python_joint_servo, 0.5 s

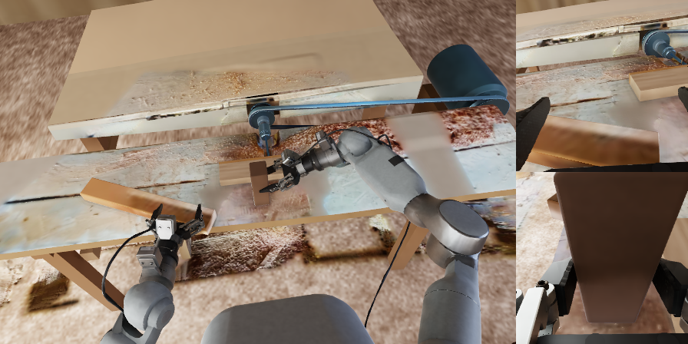R joints 13 59 -51 48 56 0 -72, 626 -13 81, 0 90 -44, 100 -1 -1, 57. L joints 65 -48 -21 -132 -51 32 -28, 541 210 149, 96 -14 -24, -15 -99 1, 100. Camera -2 5 937, 62 -1 -79, -11 -99 -7
right.servo_j([0.233, 1.025, -0.883, 0.836, 0.976, -0.004, -1.257])
right.gripper.move(0.057)
left.servo_j([1.130, -0.841, -0.371, -2.304, -0.885, 0.558, -0.491])
left.gripper.move(0.100)

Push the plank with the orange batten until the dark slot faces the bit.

right.servo_j([0.255, 0.966, -0.879, 0.829, 0.979, 0.011, -1.325])
right.gripper.move(0.096)
